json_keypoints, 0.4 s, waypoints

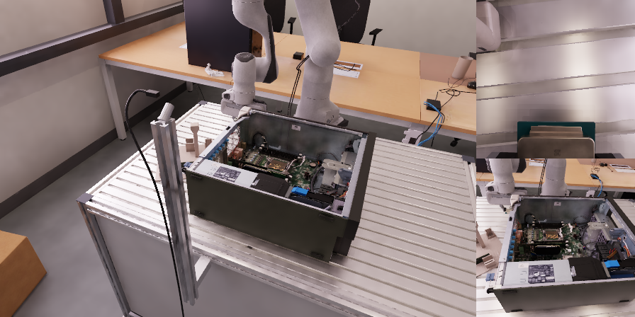R 241 -156 42, 5 4 -100, 36 -93 -2, 45. Camera 958 737 702, -49 -64 -59, -79 61 0
{"arm": {"points": [235.2, -161.0, 161.9, 229.6, -126.2, 42.7, 252.8, -186.5, 41.5]}}

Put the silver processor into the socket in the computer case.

{"arm": {"points": [245.6, -190.1, 156.8, 241.7, -155.3, 38.1, 261.9, -211.8, 36.1]}}
